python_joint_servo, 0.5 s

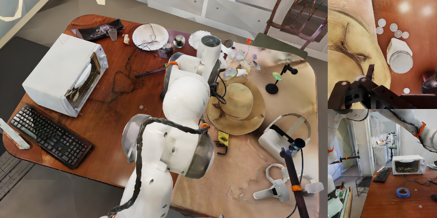R joints -25 35 3 -92 -5 129 11, 645 -277 149, 0 -3 -100, 52 85 -3, 84. Camera 49 -91 1114, 46 -1 -89, -1 -100 0
arm.servo_j([-0.440, 0.605, 0.051, -1.601, -0.080, 2.248, 0.196])
arm.gripper.move(0.084)

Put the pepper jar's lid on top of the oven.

arm.servo_j([-0.458, 0.694, 0.065, -1.531, -0.061, 2.249, 0.159])
